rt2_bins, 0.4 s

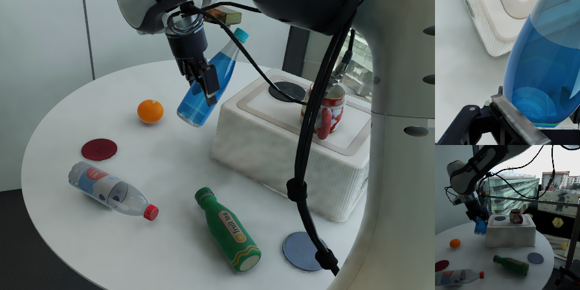R 648 112 218, -1 -30 -95, -91 -39 13, 65. Camera -123 217 702, 77 -14 -62, -12 -99 8

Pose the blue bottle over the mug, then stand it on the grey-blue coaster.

0 105 95 151 171 164 121 183
